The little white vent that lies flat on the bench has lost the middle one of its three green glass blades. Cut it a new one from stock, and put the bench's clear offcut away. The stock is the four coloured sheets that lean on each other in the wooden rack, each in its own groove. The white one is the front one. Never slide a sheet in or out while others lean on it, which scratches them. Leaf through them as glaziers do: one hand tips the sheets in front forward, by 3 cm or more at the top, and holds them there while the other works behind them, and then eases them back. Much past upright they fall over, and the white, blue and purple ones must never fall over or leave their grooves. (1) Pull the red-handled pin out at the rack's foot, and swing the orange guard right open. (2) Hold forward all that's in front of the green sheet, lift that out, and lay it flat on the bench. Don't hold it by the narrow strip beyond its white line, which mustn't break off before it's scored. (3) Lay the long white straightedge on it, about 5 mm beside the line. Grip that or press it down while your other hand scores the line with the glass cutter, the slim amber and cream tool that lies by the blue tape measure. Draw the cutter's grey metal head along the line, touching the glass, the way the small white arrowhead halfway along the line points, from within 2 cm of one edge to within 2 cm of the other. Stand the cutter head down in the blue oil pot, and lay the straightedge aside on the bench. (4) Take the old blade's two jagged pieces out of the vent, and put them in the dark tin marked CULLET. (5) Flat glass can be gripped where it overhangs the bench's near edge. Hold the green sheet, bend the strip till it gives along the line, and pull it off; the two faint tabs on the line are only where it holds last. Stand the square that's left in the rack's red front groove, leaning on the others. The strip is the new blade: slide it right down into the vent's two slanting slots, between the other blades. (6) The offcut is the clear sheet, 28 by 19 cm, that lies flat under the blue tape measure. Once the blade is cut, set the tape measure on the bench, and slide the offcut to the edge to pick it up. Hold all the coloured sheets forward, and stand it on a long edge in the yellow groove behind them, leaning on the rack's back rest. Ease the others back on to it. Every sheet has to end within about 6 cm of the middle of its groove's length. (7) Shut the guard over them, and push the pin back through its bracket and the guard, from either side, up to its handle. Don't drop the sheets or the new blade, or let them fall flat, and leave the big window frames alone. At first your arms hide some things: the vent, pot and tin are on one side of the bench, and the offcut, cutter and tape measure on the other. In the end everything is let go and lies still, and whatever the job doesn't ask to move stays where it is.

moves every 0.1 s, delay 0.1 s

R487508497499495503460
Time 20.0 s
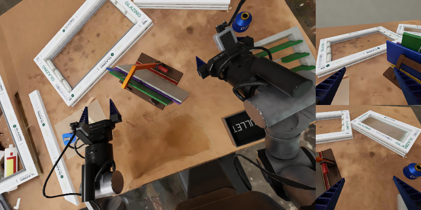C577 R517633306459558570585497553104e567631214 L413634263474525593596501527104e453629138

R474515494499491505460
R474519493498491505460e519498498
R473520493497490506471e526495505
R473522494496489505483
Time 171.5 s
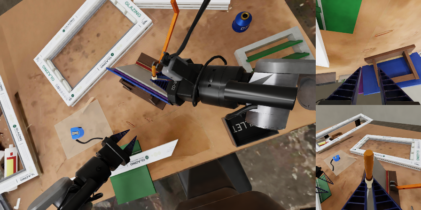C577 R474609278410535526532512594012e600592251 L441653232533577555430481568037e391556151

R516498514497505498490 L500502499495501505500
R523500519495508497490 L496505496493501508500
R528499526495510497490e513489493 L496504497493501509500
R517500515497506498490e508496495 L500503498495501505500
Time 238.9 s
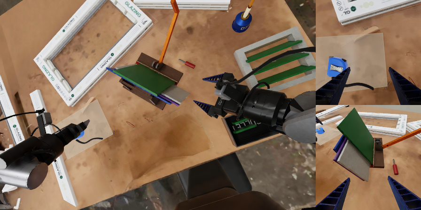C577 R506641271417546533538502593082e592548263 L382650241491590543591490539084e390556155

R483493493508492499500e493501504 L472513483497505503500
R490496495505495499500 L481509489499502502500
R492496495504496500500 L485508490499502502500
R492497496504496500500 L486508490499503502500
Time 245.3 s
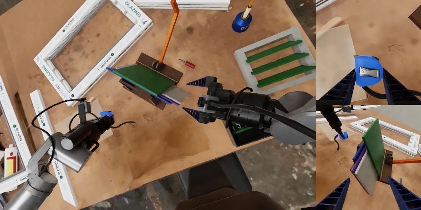C577 R495637266413543524519483597082e585547266 L407666250490591539596500527052e391574169

L511501506
L508501505
L505503503
L501505502
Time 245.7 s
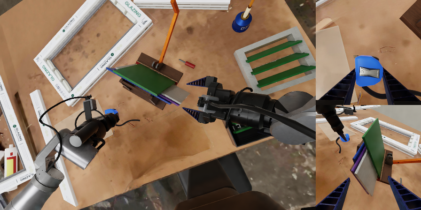C577 R495637266413543524519483597082e585547266 L411667252490591540597499526052e392576172

L499506501
L499507501
L500506501
L499503501500500500533
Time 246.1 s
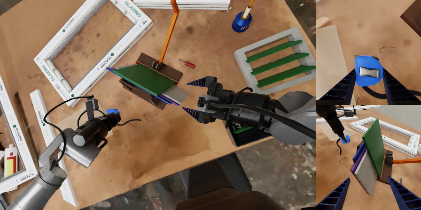C577 R495637266413543524519483597082e585547266 L412670252490591540597500526052e392578172

L499501501500500500533
L500500501501500500528
L500499501501500500508
hold
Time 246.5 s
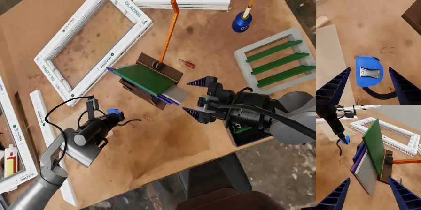C577 R495637266413543524519483597082e585547266 L411670252490591540597499526084e392578172

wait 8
L498484501
L496467502
L484468508500498501500
L474479510499496500500
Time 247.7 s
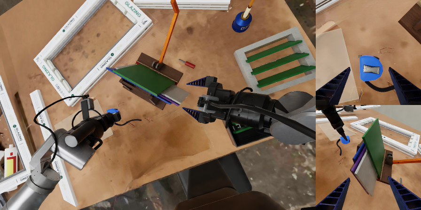C577 R495637266413543524519483597082e585547266 L410663253490591540596499526084e392574172

L470487508499495500500
L467493507498494499509
L465498505497493498509
L461499505497493499505
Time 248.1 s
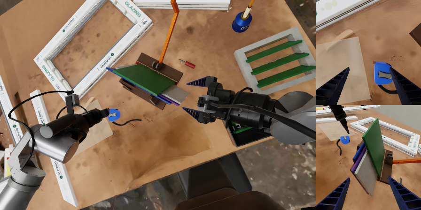C577 R495637266413543524519483597082e585547266 L398658255489593536594499533090e391570172

L475500504498495499500
L475504502498495499500
L470507501498496499500
L462508500498495499500e503511505
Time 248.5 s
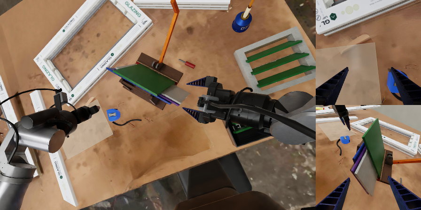C577 R495637266413543524519483597082e585547266 L386659256488594532592499539092e392571174

L476506500499496499500e502510504
L476507499499496500500
L470507502499497500500
L464506503500496500500
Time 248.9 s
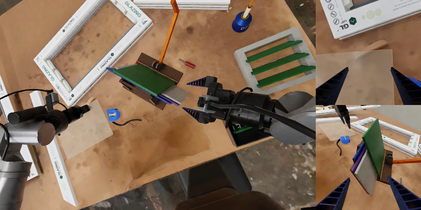C577 R495637266413543524519483597082e585547266 L374662256487595530590499543092e393574176

L475504503501497501500
L480503502
L482503502500499500500
L482502502500497500500
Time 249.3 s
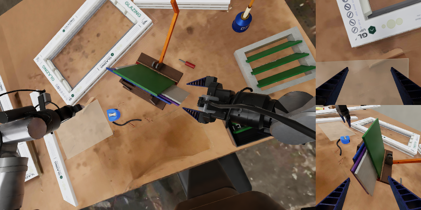C577 R495637266413543524519483597082e585547266 L364663257485594530589500545092e394577179

L486502502
L489502502
L491502501501499500500
L493501501
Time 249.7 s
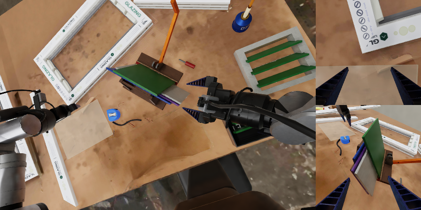C577 R495637266413543524519483597082e585547266 L358664257484594530588500547092e395578182

L493502501500499500500
L493502501
L494501502
L496501500
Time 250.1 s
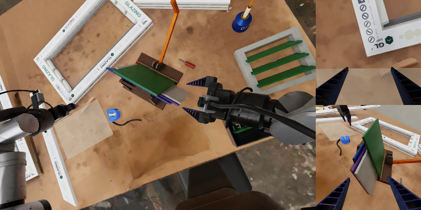C577 R495637266413543524519483597082e585547266 L355665258484594530588500548092e396579184

hold
hold
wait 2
L501506500
L501511500
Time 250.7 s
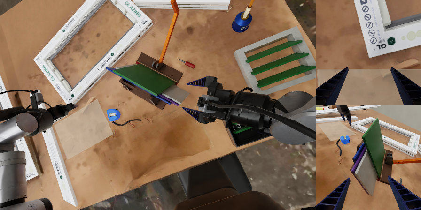C577 R495637266413543524519483597082e585547266 L354665258484594530588500548092e397579185

L500513500
L499511499
L500506499
L500505499
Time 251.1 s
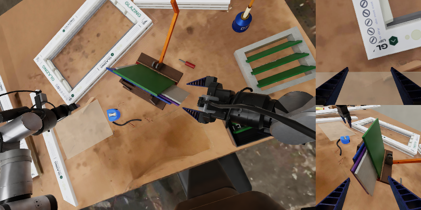C577 R495637266413543524519483597082e585547266 L355669258484594530588500548092e398582187

L500507499
L501506498
L501506498
L501506499499499500500
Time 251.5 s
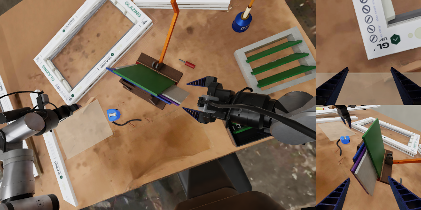C577 R495637266413543524519483597082e585547266 L355671257484594530588499548092e398583187

L500505499
hold
hold
hold
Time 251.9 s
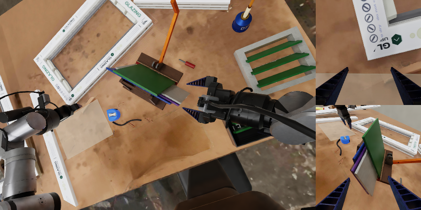C577 R495637266413543524519483597082e585547266 L355672258484594530587499549092e399583188

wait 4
L501501496498501500500
L503502493497501499500
L504502492497500498500
L504502491496500498500
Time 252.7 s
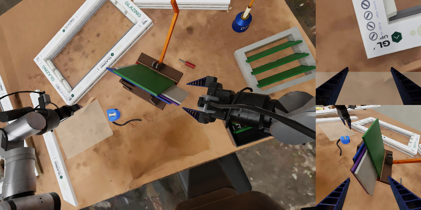C577 R495637266413543524519483597082e585547266 L355672257485595528588500548092e399583188

L505502487495500498500
L507502486495500497500
L508502483495500497500
L508502482495500498500
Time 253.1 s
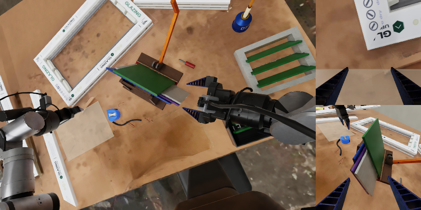C577 R495637266413543524519483597082e585547266 L358672252488597523588500548092e398582187

L510502479495500498500
L512502477496500498500
L511502477497501498500
L510502479498501499500
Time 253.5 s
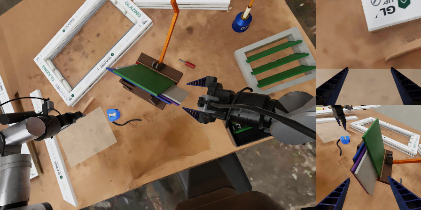C577 R495637266413543524519483597082e585547266 L361672245490598517587500549092e395580181

L511502479498501499500
L512502478
L512502477498501499500
L512502476
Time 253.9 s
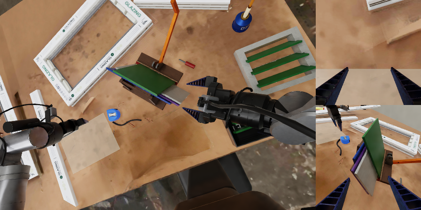C577 R495637266413543524519483597082e585547266 L365672237491598516588500548092e392577173

L512502476498500499500
L513502475
L513502475498501499500
L513502474497501499500
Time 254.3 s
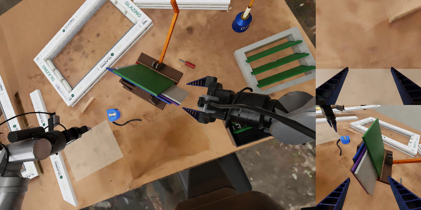C577 R495637266413543524519483597082e585547266 L370672228492599514588500548092e391573165

L513502474
L514502474
L514502473498501499500
L514502473497501498500
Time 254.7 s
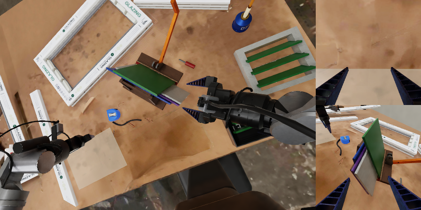C577 R495637266413543524519483597082e585547266 L374672219493599513588500548092e390569158

L513502473497500498500
L514502473
L515502474498501499500
L515503473498502499500
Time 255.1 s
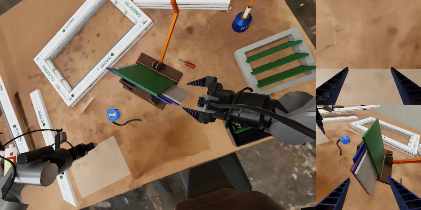C577 R495637266413543524519483597082e585547266 L379672210494599511588500548092e390564152

L515502473498503499500
L516502472497503499500
L511502482497501499500
L511503484498501499500
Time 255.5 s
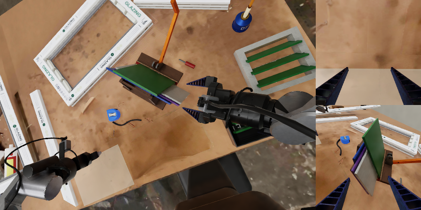C577 R495637266413543524519483597082e585547266 L384672202494599509589501545092e391559148

L512503481498502499500
L512503479497502498500
L508503485
L507502487
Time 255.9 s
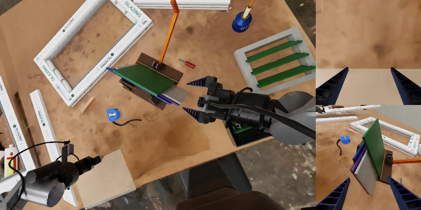C577 R495637266413543524519483597082e585547266 L386672197495600509590500543092e391556147

L508502486498501499500
L508503487
L507503488
L508502487498501499500
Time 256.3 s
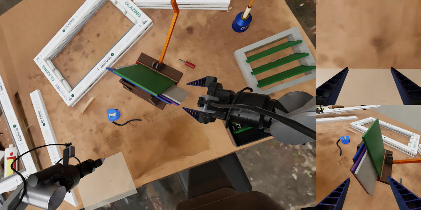C577 R495637266413543524519483597082e585547266 L388672195496600508591500542092e392555146

L508503486
L507503488
L505502490
L505502491
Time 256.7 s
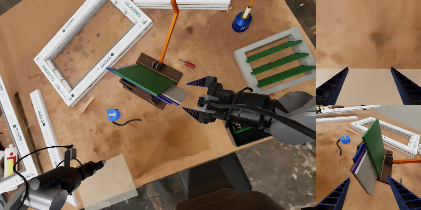C577 R495637266413543524519483597082e585547266 L389672193496600508591500541092e392554145

L504503493
L503503493
L503502493
L503502493
L503503493
L503503493
L501490501500502501460
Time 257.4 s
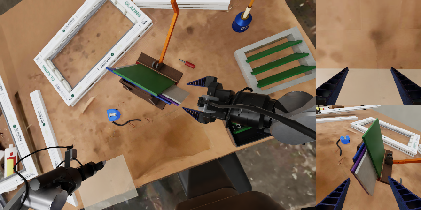C577 R495637266413543524519483597082e585547266 L390672192496600508591500541092e392553145

L498479508502503502460
L493481524506504505460
L490490534509506508478
L494496528508506506491
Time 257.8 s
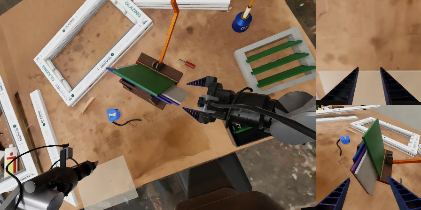C577 R495637266413543524519483597082e585547266 L387667197490599513593504537044e392550144

L495496526509507507500
L493495530511509511500
L498494524511510511500
L501494516510511511500
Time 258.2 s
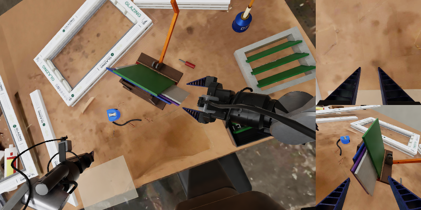C577 R495637266413543524519483597082e585547266 L383665209479594528595513528039e392552145

L502493506508512512500
L505493499508512512500
L507493491507512512500
L509493485505512512500
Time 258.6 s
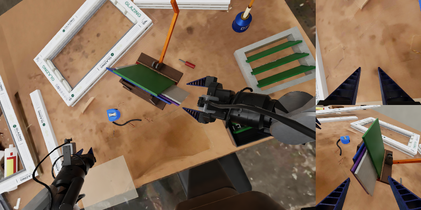C577 R495637266413543524519483597082e585547266 L383662213468583545595529514039e393551143

L511493479505512512500
L512493475505512512500
L513494468503512512500
L514493466503513512500
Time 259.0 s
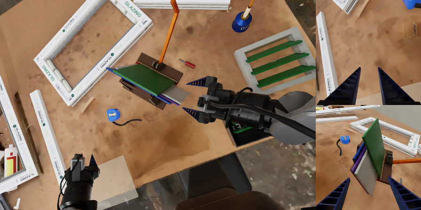C577 R495637266413543524519483597082e585547266 L386658205462572559588547500039e394549140

L514495463502512511500
L513496462502511510500
L510498472501507507500
L508499471500507507500
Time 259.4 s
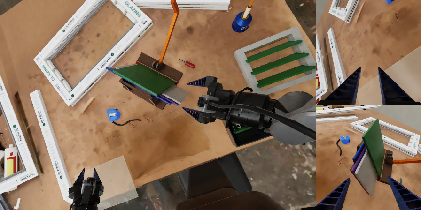C577 R495637266413543524519483597082e585547266 L392655192462563568578561488039e395549136

L511495470502510509500
L509499467501508507500
L510500469501508507500
L510499467501509509500
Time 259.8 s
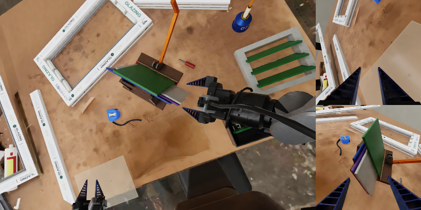C577 R495637266413543524519483597082e585547266 L396653181465556575569570480039e396553133

L510500466500509508500
L510500467500509508500
L511501466501510508500
L511502466500509507500e509513481
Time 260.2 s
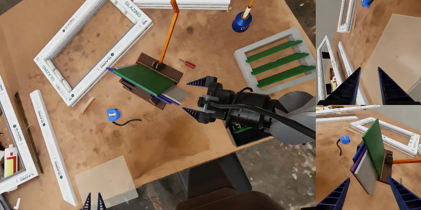C577 R495637266413543524519483597082e585547266 L401652169469550581556578473039e397559128

L509504466500510508500e511513480
L509505465501511509500
L508507468501510508500
L508512470501510509500
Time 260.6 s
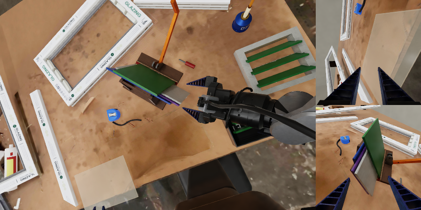C577 R495637266413543524519483597082e585547266 L406654155476546586543584467039e402566121

L507515472501511509500
L506514475500510507500
L501515487500507506500
L499516496501505505500
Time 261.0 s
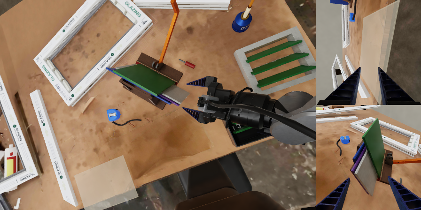C577 R495637266413543524519483597082e585547266 L409659145483543589528588463039e407575115

L498514501501504504500e510511492
L497511501501503503500e509507493
L497509499500502502500
L498508500500502502500
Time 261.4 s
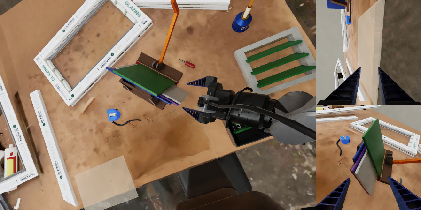C577 R495637266413543524519483597082e585547266 L409665144486541590522590462039e410580112

L498508501501502502500
L499508501
L498507502501502501500
L498504502
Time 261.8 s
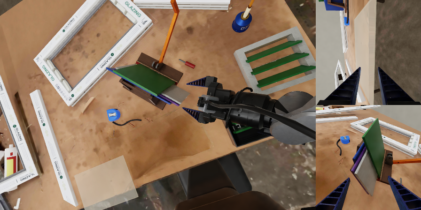C577 R495637266413543524519483597082e585547266 L408668144487541590519590462039e412583112

L498501501e504499496
L500500501e503497496
hold
hold
